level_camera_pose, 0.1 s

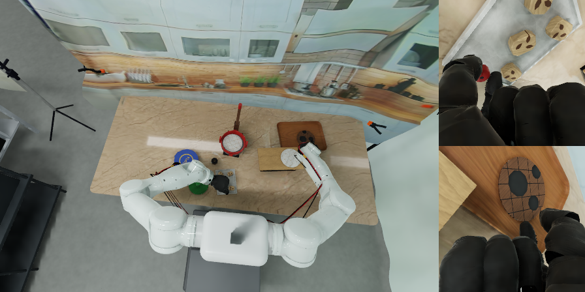R 571 1254 561, 16 31 93, -36 -86 35, 15, tips -23 -119 185, -7 -147 195, -24 -119 108, -11 -113 98, 0 -120 88. L 33 1300 298, 0 100 0, 100 0 -7, 14, tips -35 141 198, -28 155 191, -32 128 106, -16 126 95, -5 130 83. Camera 1332, 1 92 40, 100 -1 0
R643814390516531593464414535015t500500500i500500500m500500500r500500500l500500500 L508825325500600500600500493014t500500500i500500500m500500500r500500500l500500500

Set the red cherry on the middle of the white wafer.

R643814390517531593464414535018t501499500 L509821326501600501600499493005t499500500
